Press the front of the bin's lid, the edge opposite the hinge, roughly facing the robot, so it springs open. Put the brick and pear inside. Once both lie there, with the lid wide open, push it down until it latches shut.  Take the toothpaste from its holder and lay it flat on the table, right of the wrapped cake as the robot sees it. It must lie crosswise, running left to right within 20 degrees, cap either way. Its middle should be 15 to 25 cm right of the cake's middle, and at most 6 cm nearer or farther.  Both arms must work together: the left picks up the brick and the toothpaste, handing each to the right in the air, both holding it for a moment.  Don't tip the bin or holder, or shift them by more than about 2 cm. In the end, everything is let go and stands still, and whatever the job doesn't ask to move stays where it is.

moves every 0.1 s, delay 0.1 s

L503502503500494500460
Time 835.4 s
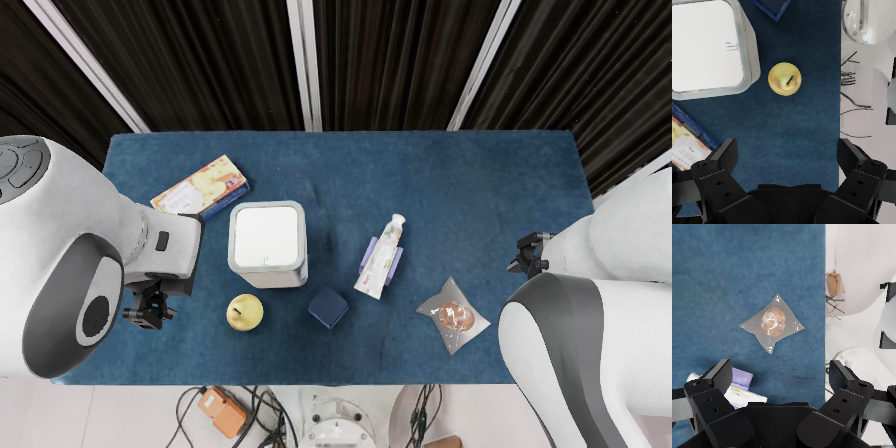C568 R566644279499600499495499400085e562559162 L441644285499600500495499400085e437559167

L507504505500488500460
L513508510500477500460
L519511514500469500460
L523515517499464499460
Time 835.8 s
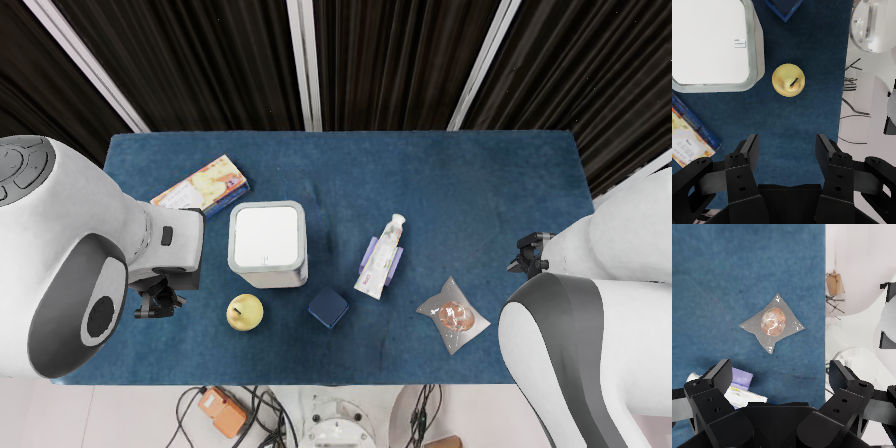C568 R566644279499600499495499400085e562559162 L443644286499600501507501400045e438558167

L523518519499461499460
L522518520498460499476
L522517521498460499491
L522516521498460499500
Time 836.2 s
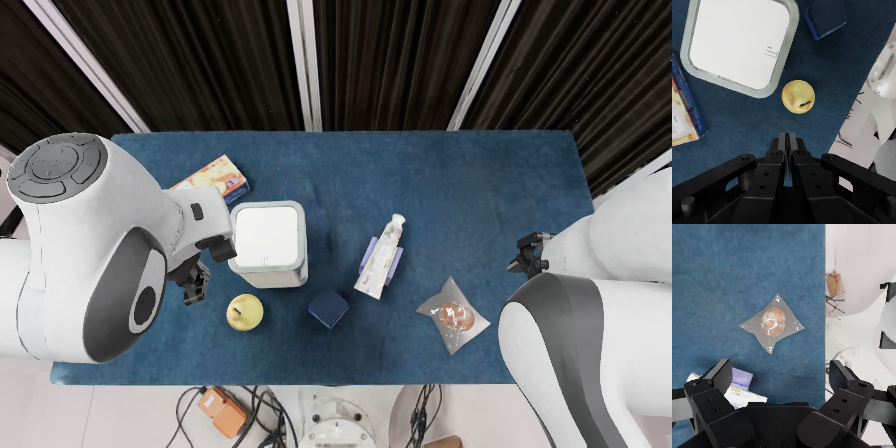C568 R566644279499600499495499400085e562559162 L449648290499600501544502410001e442556172

L523516522499460498500
L523516521499460498500
L523516521499460498499
L523516520499461498499
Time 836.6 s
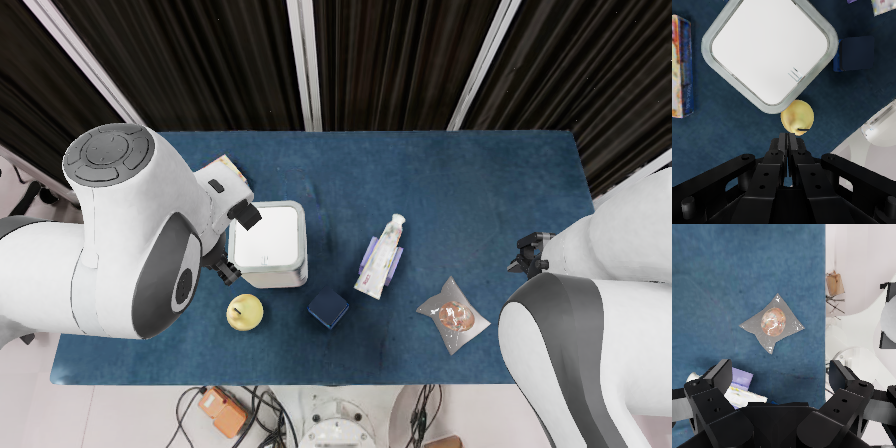C568 R566644279499600499495499400085e562559162 L455652295499600501575502434001e446554179

L523516521499461498499
L523516521499460498499
L524516521499460498499
L522515519498464497499
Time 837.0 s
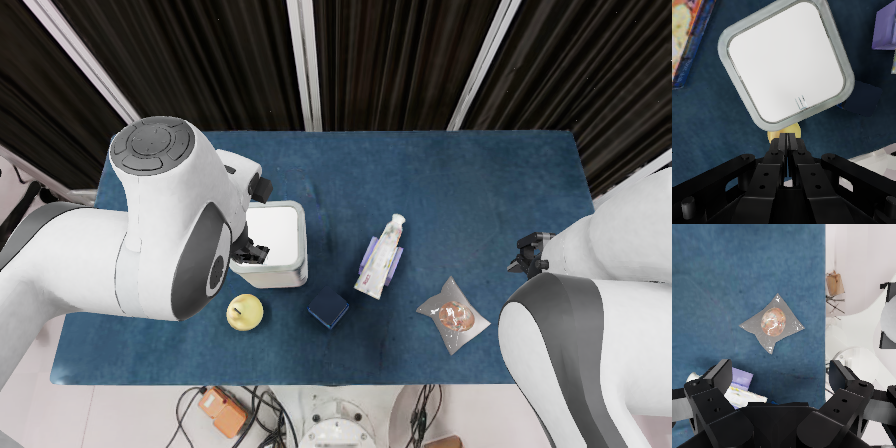C568 R566644279499600499495499400085e562559162 L461655300498600502595502467001e449553186

L520514518498468497499
L516512515498475497499
L513510513499480498499
L509507509499487498499
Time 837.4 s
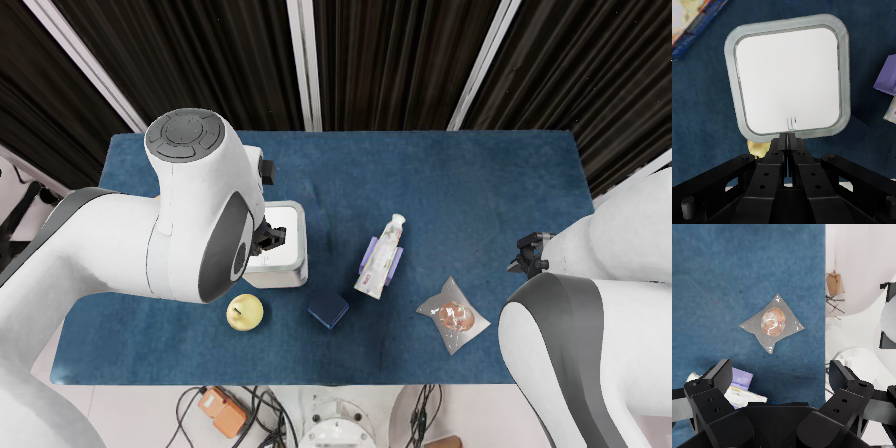C568 R566644279499600499495499400085e562559162 L466658304498600501600502499001e450552192

L507505506499492498499
L505504504499495498499
L504504503499497498499
L504504503499497498499
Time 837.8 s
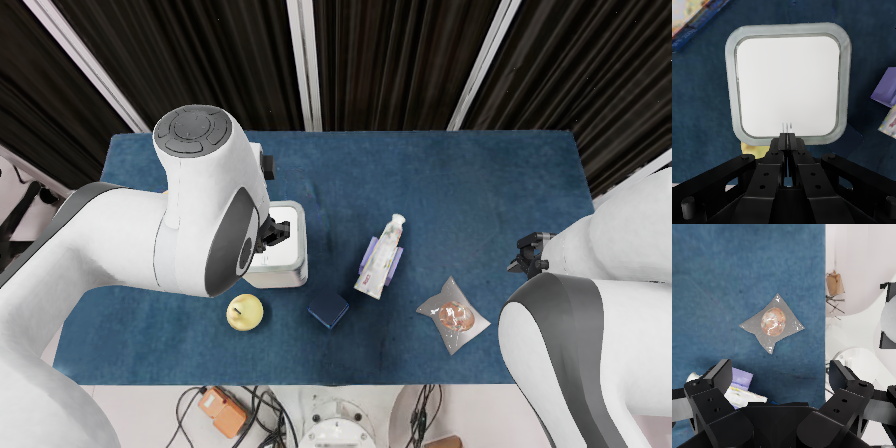C568 R566644279499600499495499400085e562559162 L467659304498600501600502503001e451552194

L504504503499497498499
L504504503499497498499
L504504503499498498499
L504504503499498498499
L504504503
L503503503
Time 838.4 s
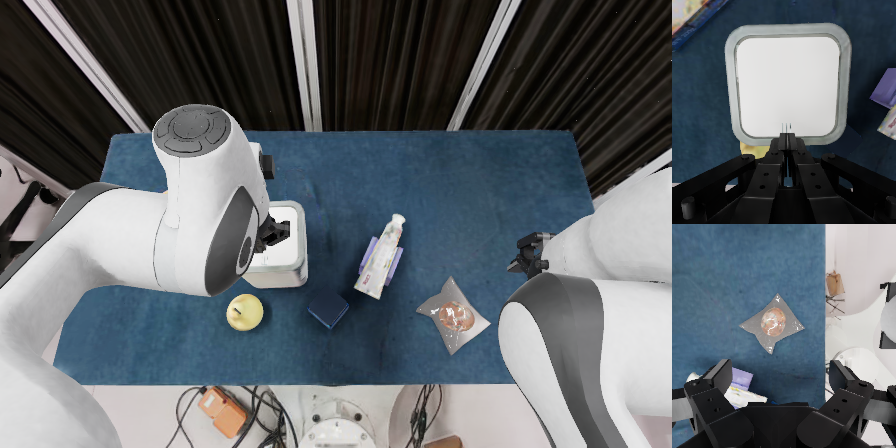C568 R566644279499600499495499400085e562559162 L467659305499600500600501504001e451552194

L503503503
L503503502
L503503502
L503503502
L503503502
L503503502
L503503502
L502502502
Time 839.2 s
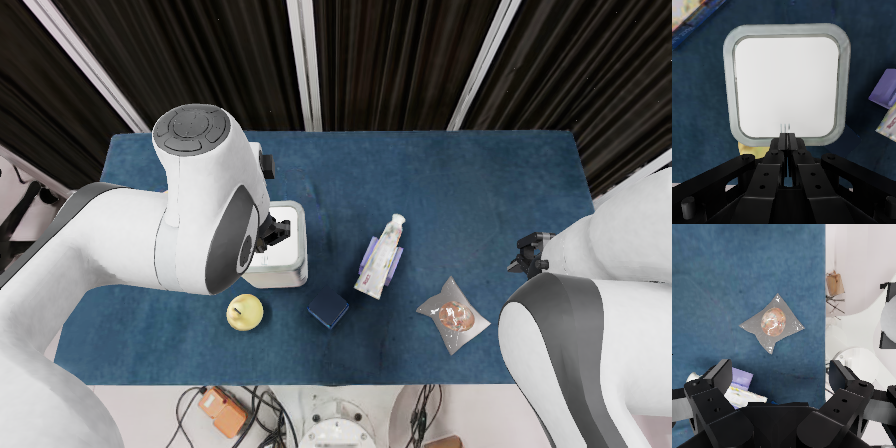C568 R566644279499600499495499400085e562559162 L467659305500600500600500505001e451551195

L501501502
hold
hold
hold
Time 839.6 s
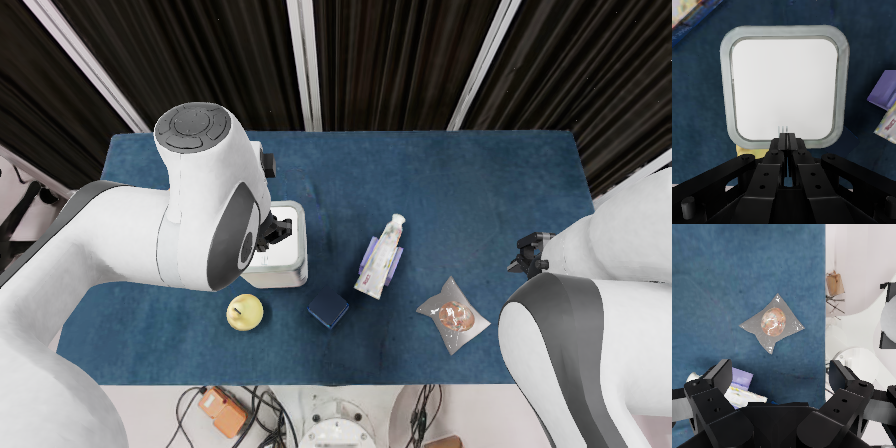C568 R566644279499600499495499400085e562559162 L468660305500600500600500505001e451551196

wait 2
L499507499
L498515499501499500499
L498523500
L497531499
L496531497
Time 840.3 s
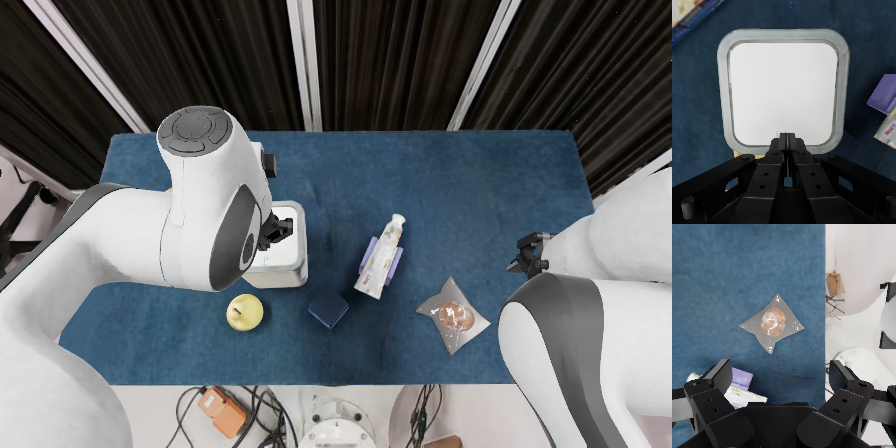C568 R566644279499600499495499400085e562559162 L468663306501600501600499506001e450551199

L496529496
L496523496
L496517497
L496513497
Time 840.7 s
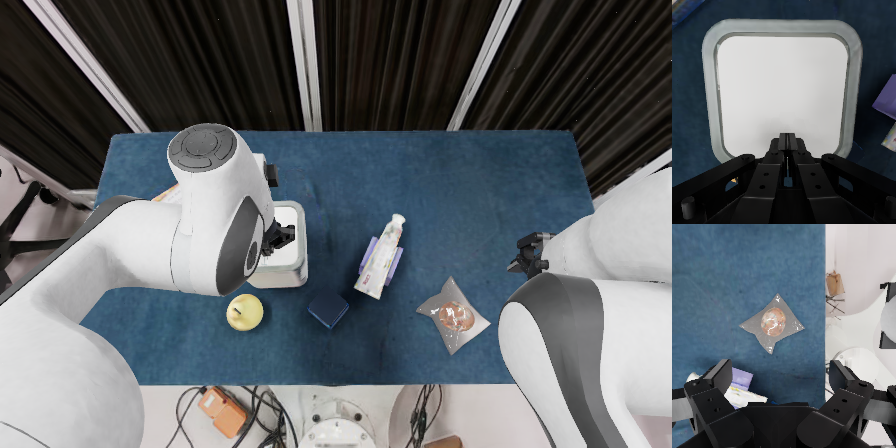C568 R566644279499600499495499400085e562559162 L468670306502600500600498507001e450551203

L495511497
L494509496501501503499
L494507496500501503499
L494506496500501503499
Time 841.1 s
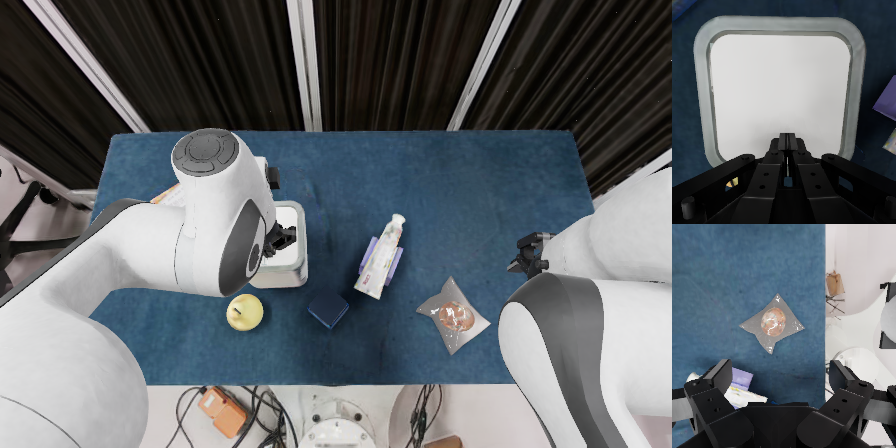C568 R566644279499600499495499400085e562559162 L469672307503600500600497507001e449551205

L494505496500501503499
L494505496500501503499
L494505496500501503499
L494505496500501503499
L494505496500501503499
L493505496500501503499
L494505496500501503499
L494505496
L494504496
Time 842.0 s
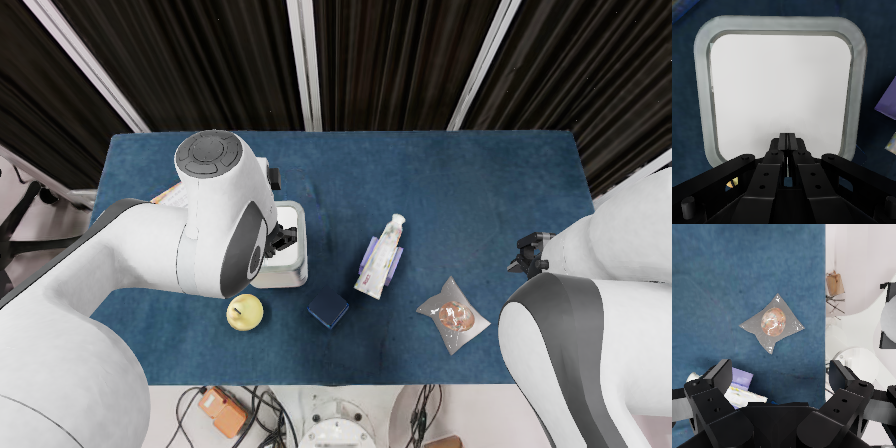C568 R566644279499600499495499400085e562559162 L469672307501600500600499507001e449551205

L494504496
L494504496
L494504496
R500500500500500500477 L494496495
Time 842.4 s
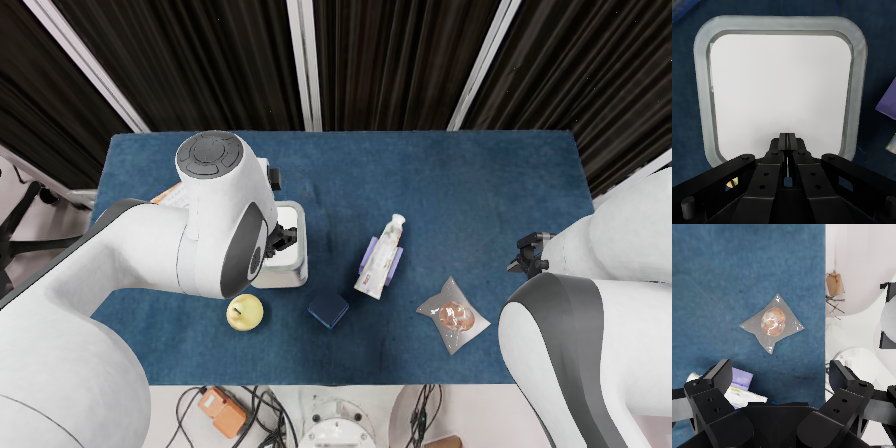C568 R566644279499600499495499400085e562559162 L468672307501600501600499507001e449551204

R500500500500500500477 L494488493
R488503500501494500478 L484471482
R477507501502488501493 L474453471
R456512501503478501500 L460446465500510500499
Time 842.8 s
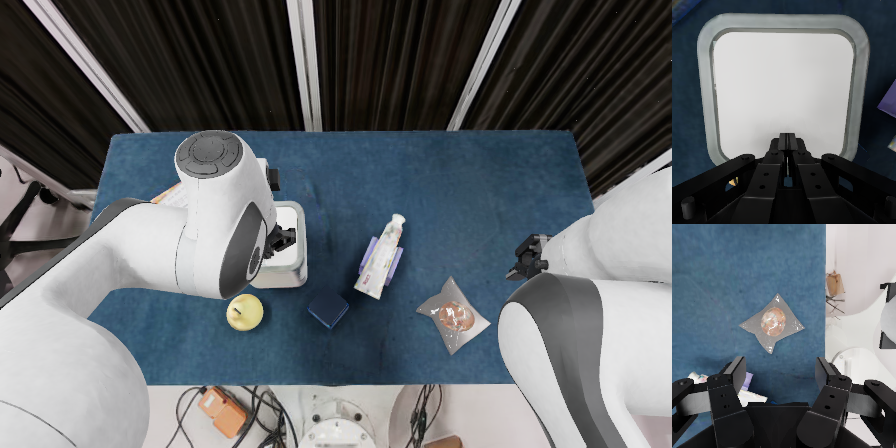C568 R565644279499600499498499400062e563559161 L466670305500600498600500508001e450551200

R439518500505471501500 L451445462502521498499
R428523499505466501500 L454458468503531496499
R424525497506464501500 L462472474503536494499
R425526497505463501500 L471484482502539493499
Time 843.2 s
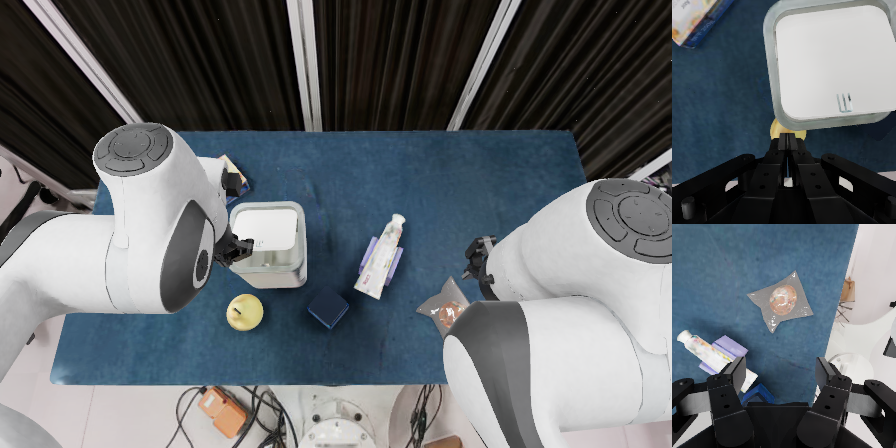C568 R550648280499600503523504403062e566559162 L451659298498600499599502489001e450552188

R427526498505463501500 L475492488501540494499
R427527500505463500500 L476494492501541495499
R427528501504463500500 L475494495502541495499
R426529502503463499500 L475494496502541495499
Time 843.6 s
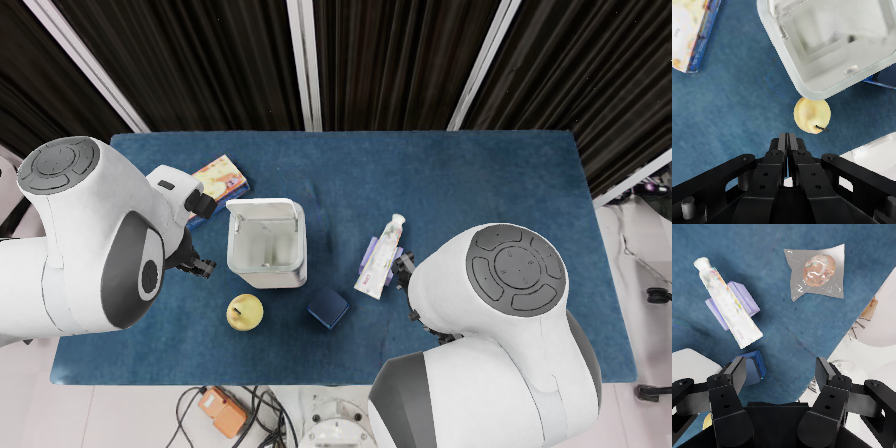C568 R529653279497599511557510418062e570558165 L440659295502600500588498453001e447553183

R425529502503463498500 L475494497503541495499
R425529503503464497500 L475495498503542495499
R424528504503464497500 L475495499504542495499
R423527505504464496500 L474496500504542495499
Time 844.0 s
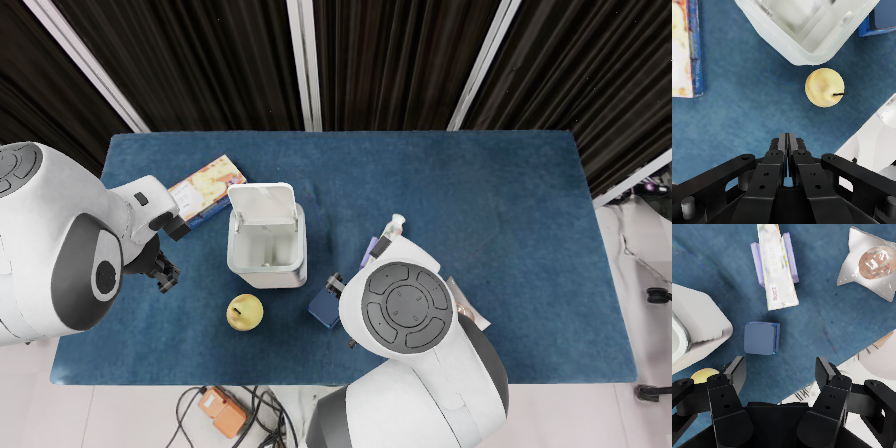C568 R508659278495599516582513445062e569554175 L430659293505600500563497423001e444553182

R424527506504463495500 L474497501504541494499
R424527507505463493500 L474497502504541495499
R424528507505463493500 L473498503504541495499
R423529507505463493500 L473497505505541495499
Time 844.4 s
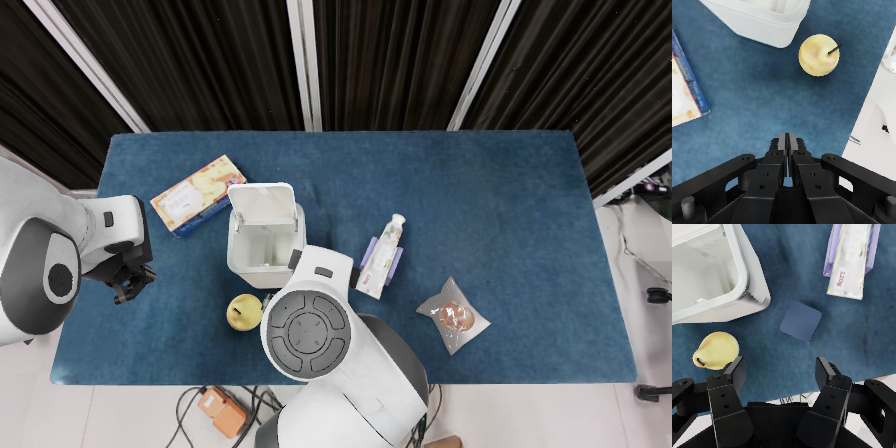C568 R484665278493597521598511483062e561551190 L420660291508600500524498403001e439553182

R422529506505463493500 L472496507505541495499
R429527506504467493500 L470495508506541495499
R436525506503471494500 L469495509506541495499
R450521506502477495500 L469495509506541496499
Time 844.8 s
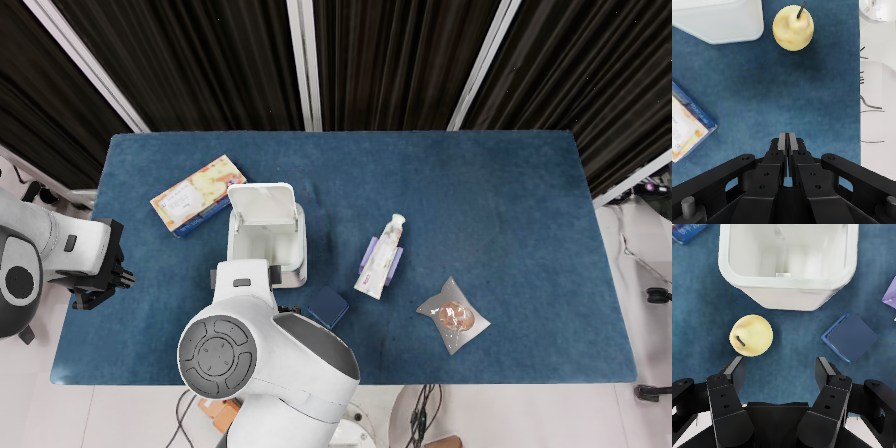C568 R464671278492596525599504516062e551552203 L410661290512599500485502401001e435553183

R461517506502482496500 L468496509506541496499
R475512505501488497500 L472495509505537496499
R484509503500492498500 L475495509505533497499
R491506502500495499500 L481494508503526497499
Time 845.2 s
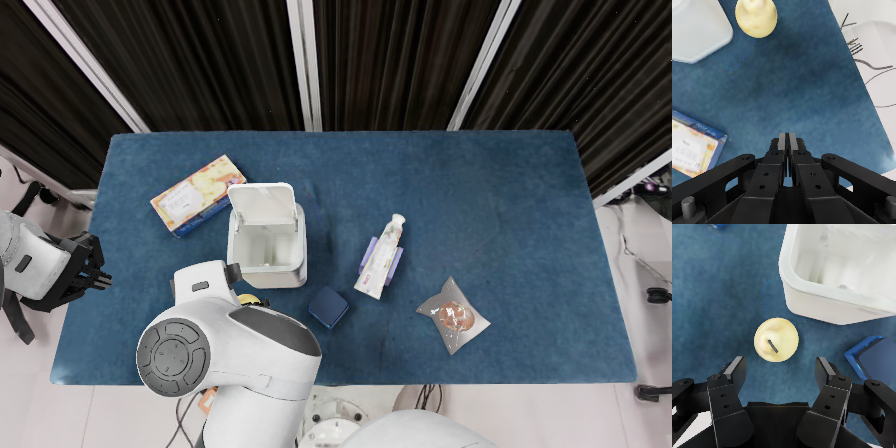C568 R456674279491596526596501528062e546553211 L401662290515599501451508413001e431552186

R494505501500496499500 L486494508503521498499
R496505501500497499500 L492493507501514498499
R496505501 L497493507501509498499
R496505501 L499492506500506498499
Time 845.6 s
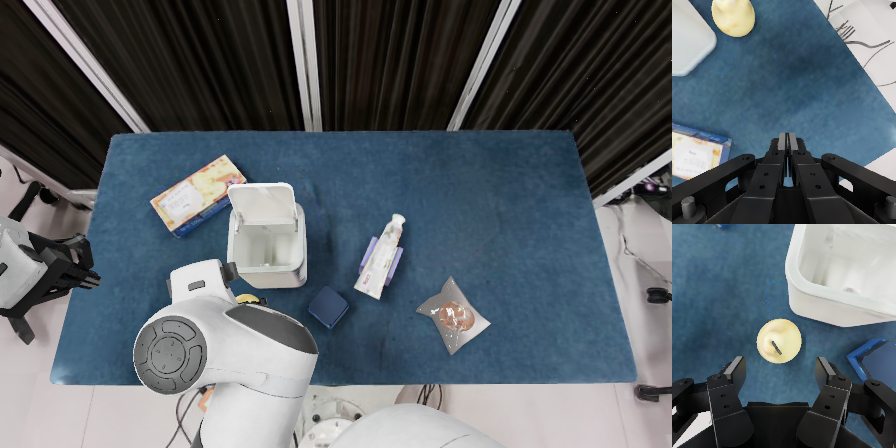C568 R456674279491596525596501529062e546554212 L398662290515599501440510421001e430552187

R496505501 L500492506500505498499
R496505501 L500492505500504498499
R496505501 L499492505500504498499
R496504501 L499492505500504498499
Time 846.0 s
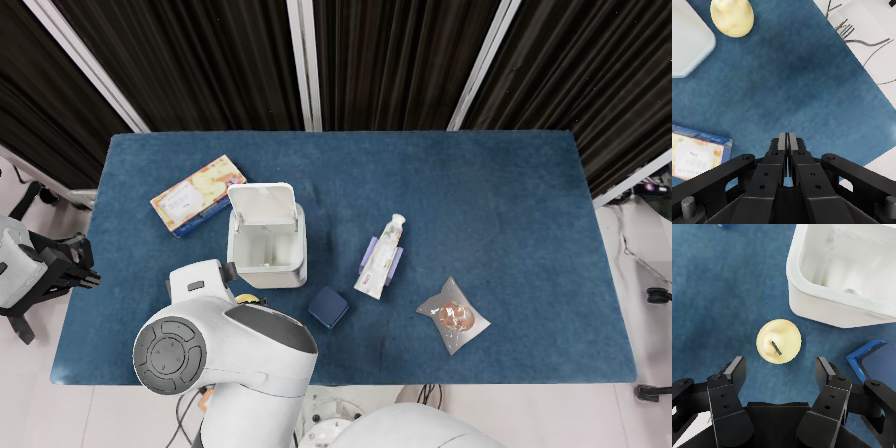C568 R455674279491596526595500531062e546554212 L398662291515599501439510421001e430552188

R497503501 L499492505500504498499
R498501500 L499492505500504498499
L499492505500504498499
L499493504500503498499
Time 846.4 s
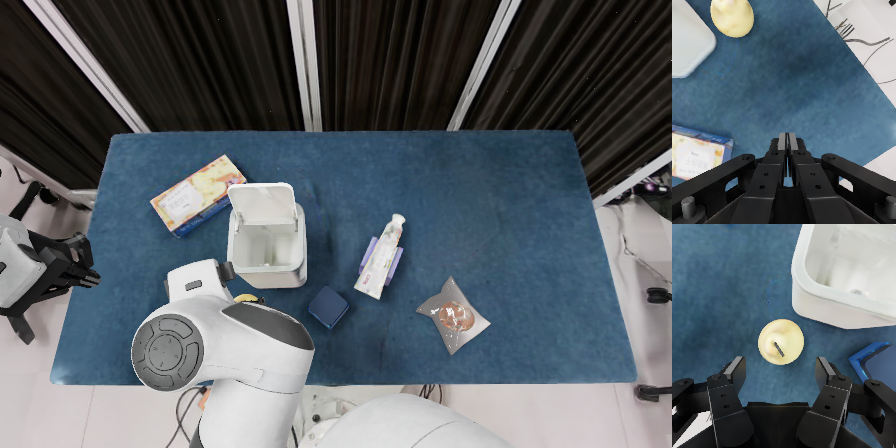C568 R454675279491596525595500531062e545554213 L398661291516599501438511422001e429552188

L500495503
L501498502
hold
hold
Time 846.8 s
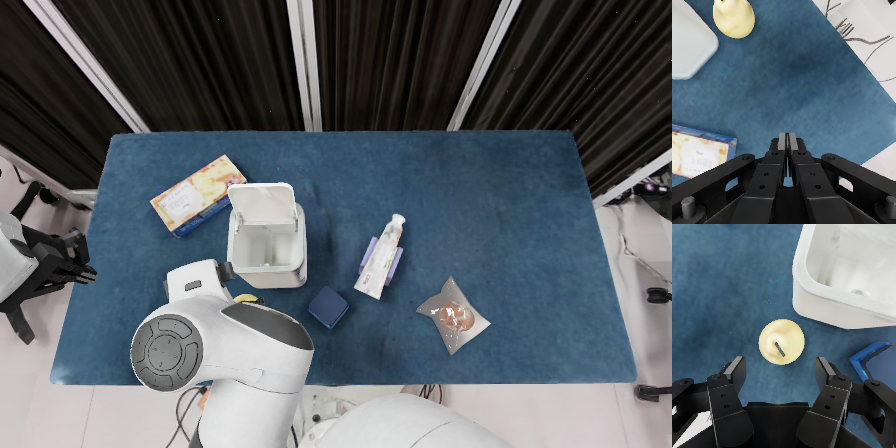C568 R454675279491596525595500532062e545554213 L397660292516599501437511423001e428552188

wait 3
R499507503
R496515505501501500500
R494527508
R491538510
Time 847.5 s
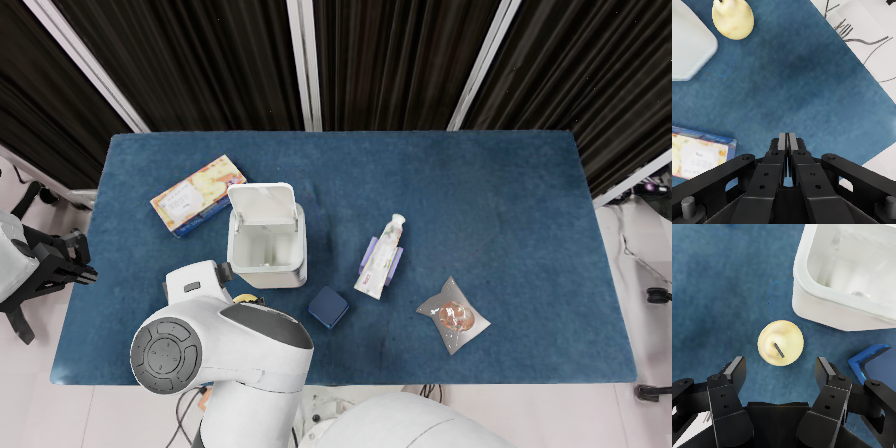C568 R454677280492596527594499533062e544555216 L397660292516599501436511424001e428552188

R491543511
R491543512498502501500
R492536511498502501500
R493527509499502501500
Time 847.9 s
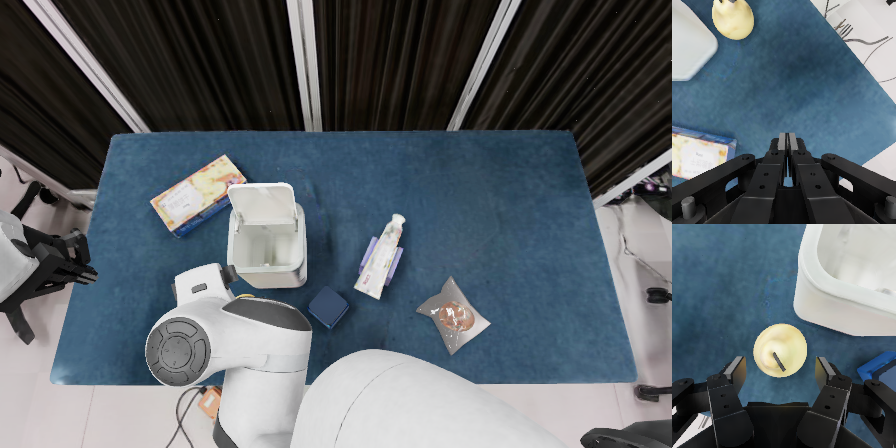C568 R453688282492596526594499533062e540558223 L397660292516599501436511424001e428552188

R493518507499503502500
R494511505500503502500
R495506504500503502500
R497503503
